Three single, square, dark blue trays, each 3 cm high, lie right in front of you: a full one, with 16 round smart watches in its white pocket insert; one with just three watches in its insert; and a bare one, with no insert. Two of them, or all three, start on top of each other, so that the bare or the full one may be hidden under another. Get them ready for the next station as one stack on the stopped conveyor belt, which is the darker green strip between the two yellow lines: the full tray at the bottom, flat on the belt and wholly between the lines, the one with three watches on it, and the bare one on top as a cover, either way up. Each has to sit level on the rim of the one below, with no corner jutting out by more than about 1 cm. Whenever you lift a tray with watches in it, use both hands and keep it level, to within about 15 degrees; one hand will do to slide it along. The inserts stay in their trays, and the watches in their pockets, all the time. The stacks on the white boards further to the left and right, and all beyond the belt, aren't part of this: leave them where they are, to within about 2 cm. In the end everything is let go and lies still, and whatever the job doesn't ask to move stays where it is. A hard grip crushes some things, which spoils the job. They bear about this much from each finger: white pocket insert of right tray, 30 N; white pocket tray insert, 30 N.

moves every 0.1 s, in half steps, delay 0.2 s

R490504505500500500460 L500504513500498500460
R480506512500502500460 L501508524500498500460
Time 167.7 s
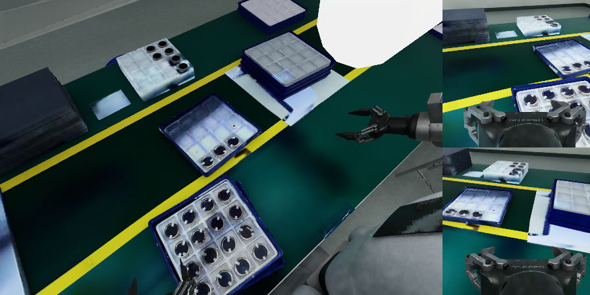C559 R594650365436558549561500579102e677610245 L462649264472557577593498536102e549600144

R452514525498502499460e513522553 L505512559500496500460e456524505
R430520533498504499460e512536576 L503518583500492500460e439544514
R407524539500502500460 L512522610503492500460
R396528546499502502467 L510526621502488501467
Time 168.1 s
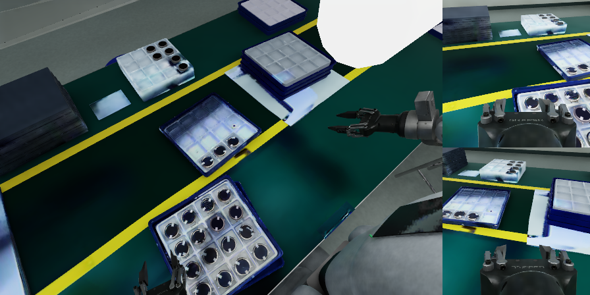C559 R588652369438560551563500577055e678614253 L461652271468558575592499540055e544605146

R392528550498504499482e559488694 L511528627503488500482e394578560
R397538544498502493493e531490696 L511528627503490500493e359554556
R396538543498500496500 L509538620497490500500
R396536549498502499500 L510540621498490499500
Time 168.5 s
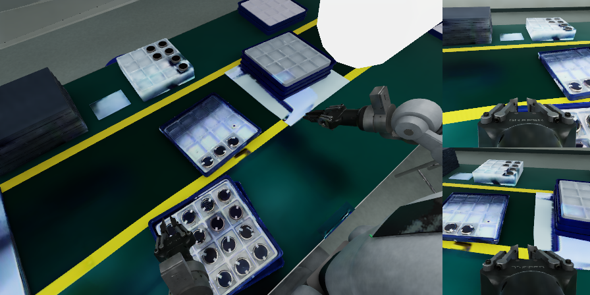C559 R569657379441560553567501574017e682619281 L462657295460557572587499549017e528622158

R396536551498504499500e433532626 L509540623500490500500
R398536553500504497500e422530615 L507542621500488500500
R400536554500504497500 L509546620498488499500e482554634
R395538553497504497500 L504546619498488499500e484542633
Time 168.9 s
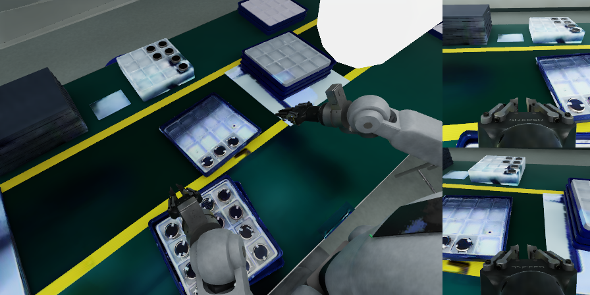C559 R550664387443562554569501572016e674624306 L463663317454557569583499556016e512634176

R401540550497506497500e399528567 L502546612497488500500
R409536549 L505546606497488500500
R428534536498504499500 L504542585497492500500e486508591
R444528532 L503538565497494500500e472498568
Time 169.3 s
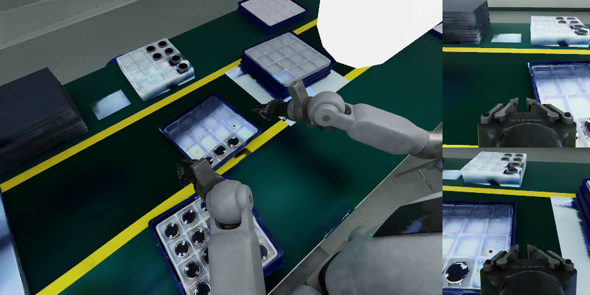C559 R528673399446564555572500570016e653631322 L464671344447557563577499564016e510644206

R462520520e468488541 L496526539
R476512513500502500500e488478545 L502518525498498499500
R494506510 L499510510e480494512
R497502503 L499504504e478494505
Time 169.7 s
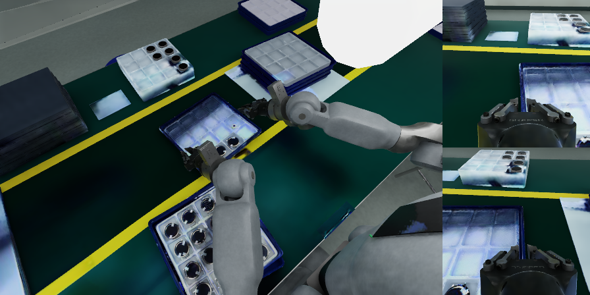C559 R517677404447564556573501568016e642632329 L464677356445557561574500567016e508644219

L496500499
hold
hold
hold
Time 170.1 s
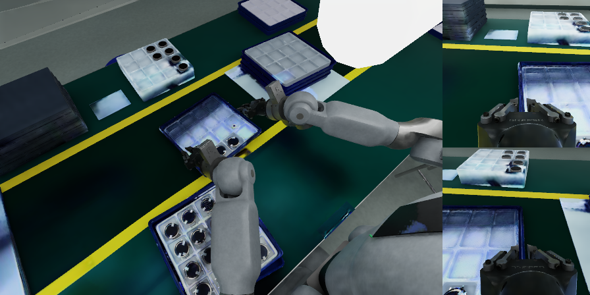C559 R517678405448564556573500568016e641631331 L464678357445558560574500567016e506644221

R500506503 L497504500
R499510504 L496510502
R499518507e504482527 L493518502e463488500
R498520509e504476532 L490522502e453484500
R502518510 L489518501
R500512506 L496514502
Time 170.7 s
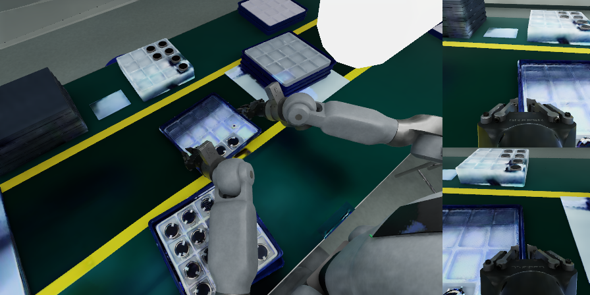C559 R516680405447564556574501568016e642630333 L464680357446558561574499568016e503643221

R499508502 L499508502
R497504500e503480524 L499506502e469488503
R498506499e504476529 L500508500e465486502
R502508501 L496508499
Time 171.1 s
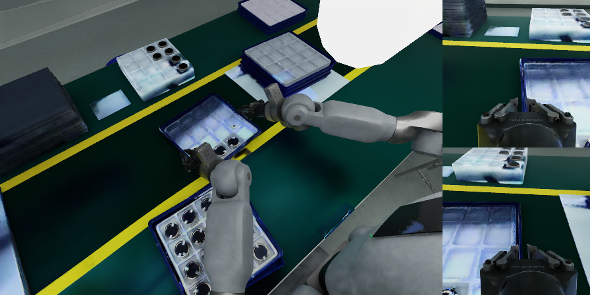C559 R517683407448564556574500568016e642628336 L463683357445558560574499568016e499642221

R502510501 L500510500
R498510499 L500510500
R498508499e500486516 L502510501
R497508497e500484518 L502508501e482492503
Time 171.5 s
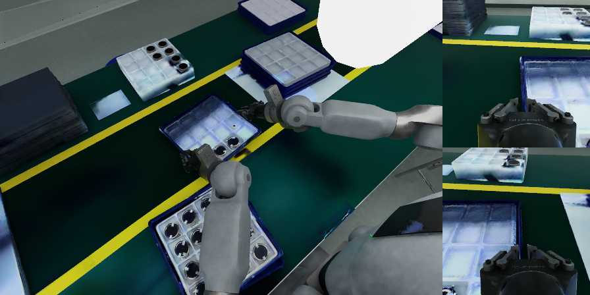C559 R517684407448564556574500568016e642625339 L462684357445558560574500568016e495640221

R502508501 L500508500e479492503
R500508500 L500508500
R498506499 L503508500
L503504500
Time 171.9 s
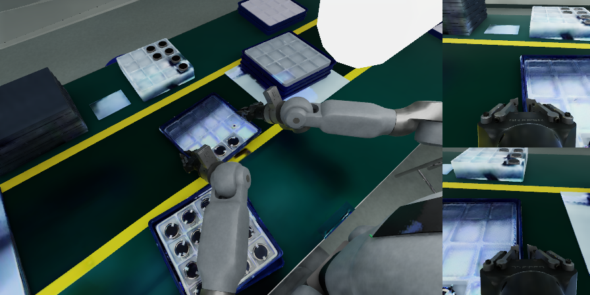C559 R517686407448564557574500568016e643623341 L462686357445558560574500568016e493639221

R497500497 L503502500
R497498497 L504502501
R497498497 L504502501
R497500497
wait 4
R497504497500500500493 L502504501500500500494
R497506497500500500493 L503508503500500500494
R498508496498500499495 L502508501
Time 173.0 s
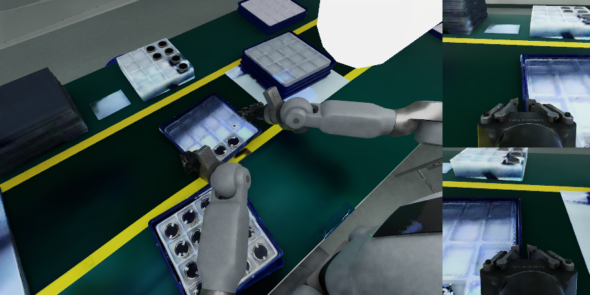C559 R517686407448564557574500568014e642623341 L462686357445557560574500568014e493639221

R501508498 L500506500
R501506498e502490510 L500504500
R501504498e502490510
R503504497500500500493 L500502500500500500492
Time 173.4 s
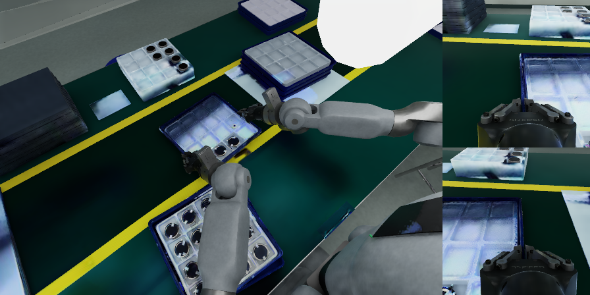C559 R516687407448564557574500568007e642623341 L462687358445557560574500568008e493639221

R503504497500500500493 L500502500500500500492
R503504497500500500495 L498502499500498500495
R503504497500500500495 L498502499500498500495
R501504498500500500495 L498502499500500500495
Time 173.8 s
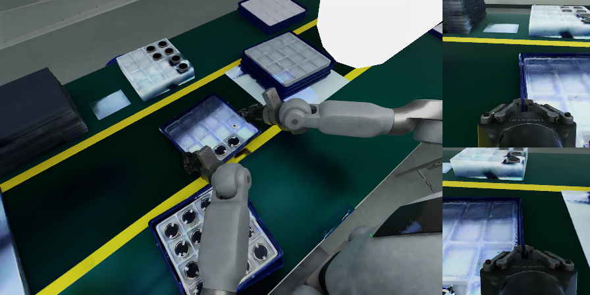C559 R516687407448564557574500567006e642622342 L463687358445557560574500568006e493639221

R500492497 L497492497
R500482497 L497482497
R479468488 L478466489
R459456481 L456454484e460480479
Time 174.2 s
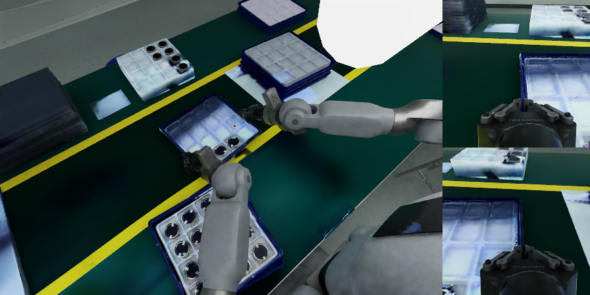C559 R516687406449564557574500567006e641623342 L463687357445558560574500568006e493639221

R425456468500504503495 L421454473503502503495e443468462
R406464457500504503495e419520503 L399460465505504504495
R392476445502504504495e403520497 L385474453503504503495
R392484445502504501495 L384482452
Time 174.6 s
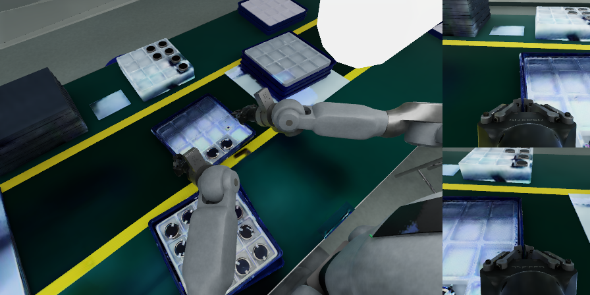C559 R507682400450565557575499566006e634625341 L453682352447559561575500566006e485634215

R389490443502504501495 L382486450500502503495
R387492444502504501495 L382488450500504503495
R396498446500504503495 L390494454
R405498451 L399496459502502501495
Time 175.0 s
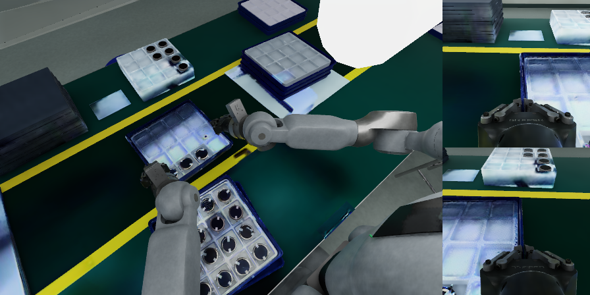C559 R486681388452565559577499564006e614630338 L430681342448558563577500563006e475626204

R424506462502504501495e420488490 L418504467
R435512469e431484494 L428508473503502503495
R459518486 L456516487
R477522493 L475518495
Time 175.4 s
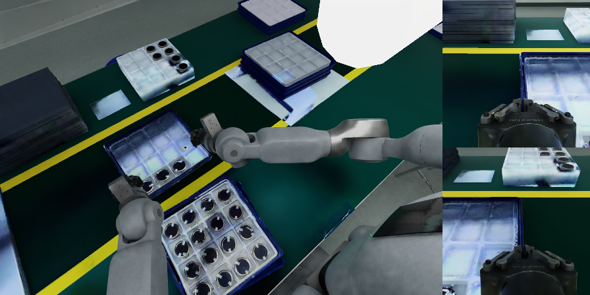C559 R469683378453565560579500561006e597630334 L412683333450559564579500562006e469619198

R492516504 L490512502
R496508505 L493504505
R497502503e494488513 L497502503
Re496488515
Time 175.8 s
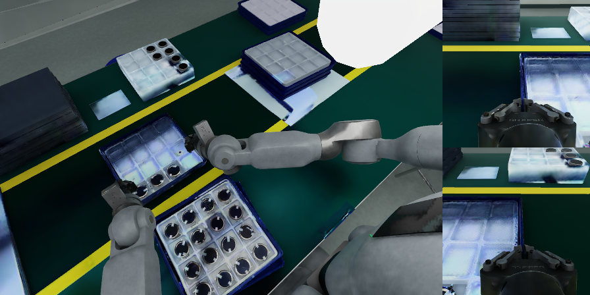C559 R465687376453564560579500561006e592629332 L408687332450557565579500561006e469618198

hold
hold
hold
R499500502500500500514 L499500502500500500514
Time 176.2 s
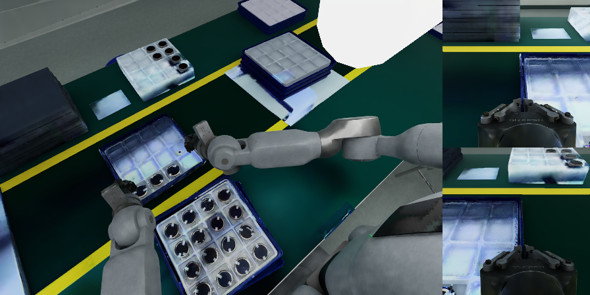C559 R465687377453564561579500561006e591628334 L408687332450557565579500561006e469618198

R499500502500500500510 L499500502500500500510
R499500502500500500507 L499500502500500500507
R495500496 L505500504
R495500496 L505500504
R495500496 L505500504
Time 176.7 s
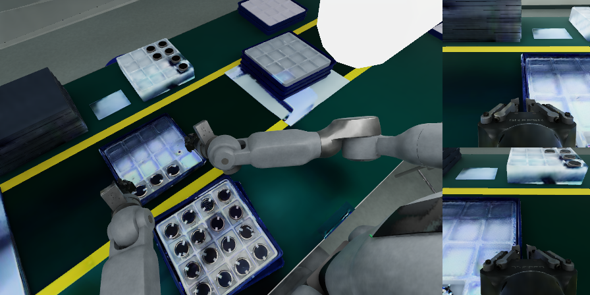C559 R466687377453564561579499561013e591628334 L407687332449557565579500562013e469618198

R495494496 L505494504
R495488496 L505490504
R495480496 L503480503
R494472498 L503472503
R493452502e498480524 L504454501
R495436506499500502500e497474531 L504444495
R495430512497502497500 L521440466
